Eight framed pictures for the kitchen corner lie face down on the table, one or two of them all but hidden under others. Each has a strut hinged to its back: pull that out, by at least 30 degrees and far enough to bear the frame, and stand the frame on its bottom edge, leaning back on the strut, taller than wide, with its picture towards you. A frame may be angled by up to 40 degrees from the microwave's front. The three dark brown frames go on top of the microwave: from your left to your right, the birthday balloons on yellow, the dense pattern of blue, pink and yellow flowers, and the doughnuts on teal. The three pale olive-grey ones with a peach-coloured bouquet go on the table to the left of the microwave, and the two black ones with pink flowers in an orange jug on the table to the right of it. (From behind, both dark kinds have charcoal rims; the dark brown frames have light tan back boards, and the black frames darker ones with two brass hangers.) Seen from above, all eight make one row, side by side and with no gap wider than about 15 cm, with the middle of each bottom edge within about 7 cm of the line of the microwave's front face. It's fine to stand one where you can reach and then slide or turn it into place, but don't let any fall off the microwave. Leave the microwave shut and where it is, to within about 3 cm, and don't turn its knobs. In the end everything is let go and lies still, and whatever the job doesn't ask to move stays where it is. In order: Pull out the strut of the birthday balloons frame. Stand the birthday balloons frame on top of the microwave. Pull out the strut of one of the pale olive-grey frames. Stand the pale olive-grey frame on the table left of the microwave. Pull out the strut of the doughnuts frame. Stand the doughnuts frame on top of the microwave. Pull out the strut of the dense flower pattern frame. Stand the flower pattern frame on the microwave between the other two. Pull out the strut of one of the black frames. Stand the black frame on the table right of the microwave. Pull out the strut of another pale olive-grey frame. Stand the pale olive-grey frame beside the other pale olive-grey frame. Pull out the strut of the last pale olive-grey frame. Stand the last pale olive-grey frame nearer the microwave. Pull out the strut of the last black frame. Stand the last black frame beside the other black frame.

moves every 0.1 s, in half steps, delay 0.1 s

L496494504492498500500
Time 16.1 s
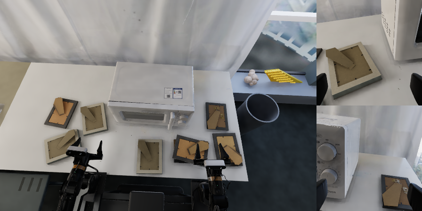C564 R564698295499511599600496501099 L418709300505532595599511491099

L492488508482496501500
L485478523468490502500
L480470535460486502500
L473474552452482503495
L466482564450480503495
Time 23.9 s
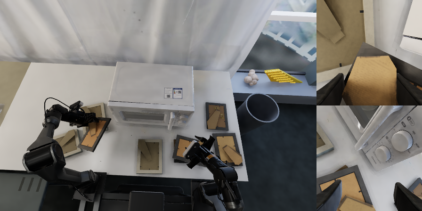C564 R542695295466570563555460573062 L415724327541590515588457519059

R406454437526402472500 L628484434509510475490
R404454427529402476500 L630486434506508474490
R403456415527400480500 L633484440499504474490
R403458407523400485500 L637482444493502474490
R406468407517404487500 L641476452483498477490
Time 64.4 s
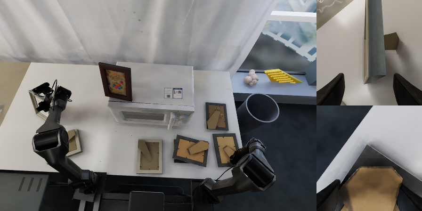C564 R614746285504600492416499446067 L352708348427568509546539580057

R491416511504482494490 L596506502493552488500
R483380525507466488490 L630512500491570486500
R472368544515442479490 L656516489491586488500
R461370556519424475490 L665514480491594490500
R451382561518412473490 L658514469494600498500
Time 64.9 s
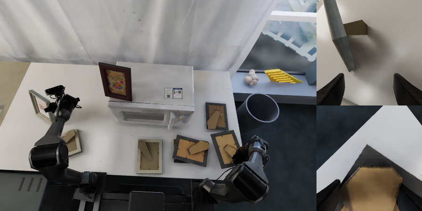C564 R611731287511599496429505429067 L374706346440573533575537554057

R445392561518408471490 L652514463498602504500
R440400564518408469490 L638514460503602514500
R434404564518410467490 L628512459507602520500
R425406562520410467490 L618506461512600527500
R419406563520410469490 L612502465516598533500
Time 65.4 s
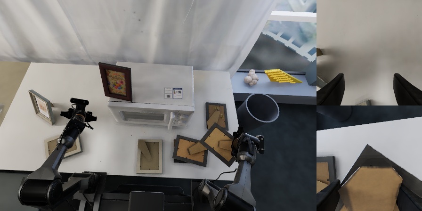C564 R600713297525595519488522403067 L401707337471571565590543494057

R410404565522408469490 L608498470520596537500
R402398568522408469490 L605496474524594541500
R390388572526408472490 L607490476529594544500
R380382571529408474490 L609488476531592544500
R365384564527408478490 L615482473533590546500
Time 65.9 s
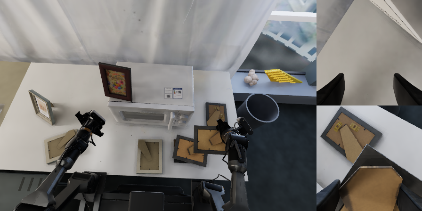C564 R583698309521587544554527420067 L422705332504555583556568452057

R353388559527410482490 L618482469535590546500
R347392549525410485490 L620478465541588544500
R340398543523410487490 L622476461544586542500
R336406534521408487490 L626468457548584537500
R331414526521406487490 L627462453550582533500
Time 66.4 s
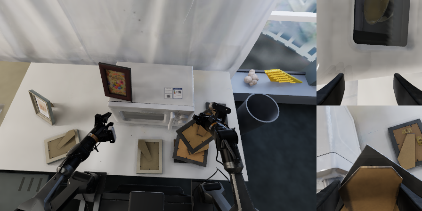C564 R556682320498580560594523474067 L445699327542540582499590457057

R333420514523406487490 L629456442554582529500
R332424506525406487490 L631456436556582529500
R347430495527414488490 L632450428559582523500
R363434488527422490490 L632440424563580518500
R393442484524438497490 L628436423563574510500
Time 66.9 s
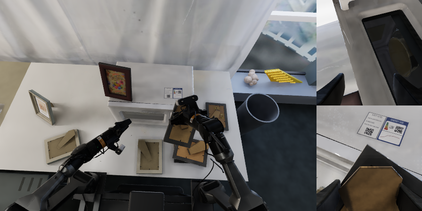C564 R526673324469576557592510537067 L470688315577522560468595506057

R415444485522452501490 L622434421562568504500
R445452489516472505490 L598446432550554499500
R467456492512486507490 L579456447538540496500
R478458493511494509490 L546472469520524495500
R482460495511496509490 L525488487508512496500
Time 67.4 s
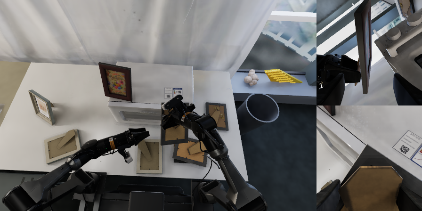C564 R515671323458575552580503560067 L491676302595509530476583551057

R484460495511496509490 L512500495
R484460495511496509490 L508504498
R486464497509498510490 L506504498
R490472497506500508490 L506504498
R496482496504500504490 L504502498
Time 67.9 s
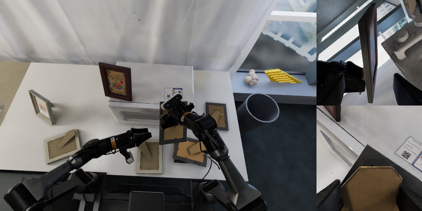C564 R513668323456572553579503561067 L493675301596507528478581554057

R500490498
hold
hold
hold
hold
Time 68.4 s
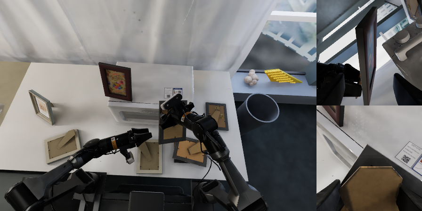C564 R513666323455571554579503561067 L494675301596507527479582554057

L514500501498496504500
L526498502496492508500
L549496511497486514500
L561496521497480518500
L562502526497482516500
L556506527497486512500
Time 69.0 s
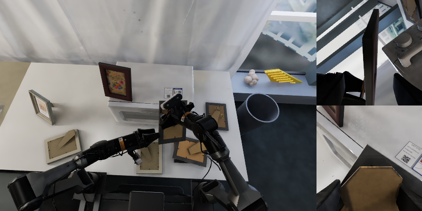C564 R513666323455570554579504561067 L503675301594513532472581551057

L548508525498490508500
L545506523500494506500
L529502516500496504460
L513500509500498502460
L502498504502500502460
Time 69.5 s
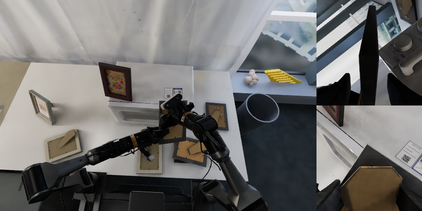C564 R513666323455571554579504561067 L512676305592518536466581548033

L500498502502500502477
L500496502502500502488
L500496502502500502488
L500496502502500502488
R504496496508500508490
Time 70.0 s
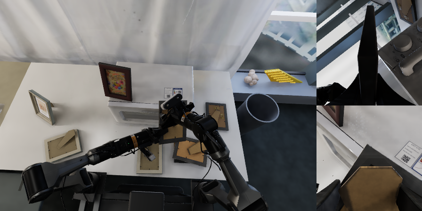C564 R513666323455571554579503561067 L512676305591518536465581548013

R507490490519500515490
R511486483529500524490
R513482479536500530490
R515484477540500532490
R517484477540500532490
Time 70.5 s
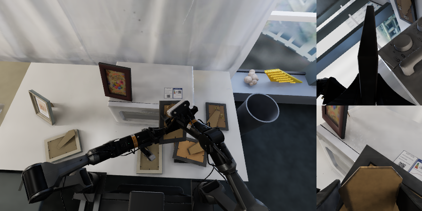C564 R515663320447554566579504561067 L512676305591519536465580548013

R515488477536500530490
R513490479534500526490
R507494488521500515490
R502498496510500507490
hold
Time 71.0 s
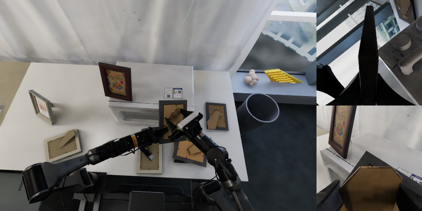C564 R518660317440528575579503561067 L512676306591519537464580548013

hold
hold
hold
hold
hold
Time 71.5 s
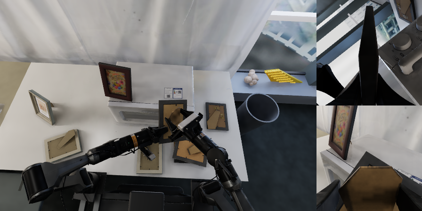C564 R518660317440526576579503562067 L512676306591519537464580548013

hold
hold
hold
R500502500498500500521
R500502498498500500521
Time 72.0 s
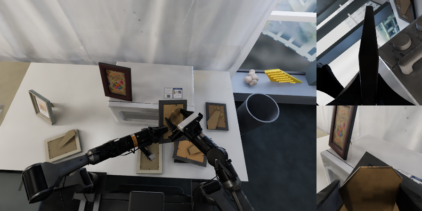C564 R518660317440526576579503561069 L512676306591519537464580548013

R500502498498500500517
hold
hold
hold
hold
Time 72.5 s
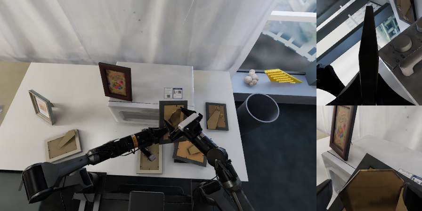C564 R517660317440526576579505561087 L512677305591519536464580548013

R517494479
R534488456
R557496451486508509500
R572512456471520516500
R577544480449534527500
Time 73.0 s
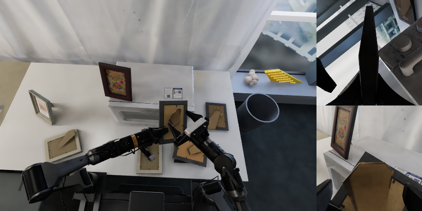C564 R524656311441526577580507559087 L512677305591519536464580548013

R578564497436546536500
R581578511430556540500
R583584517428560540500
R583590517428562538500
R581596517428564536500
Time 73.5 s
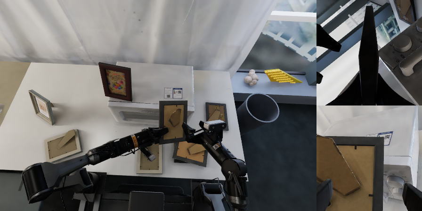C564 R540668309460547579587545518087 L512677305591519536464580548013

R579602511430564534500
R579606509430566532500
R574612502430566528500
R570616494427564524500
R563624484423562518500 L507486520486492493490
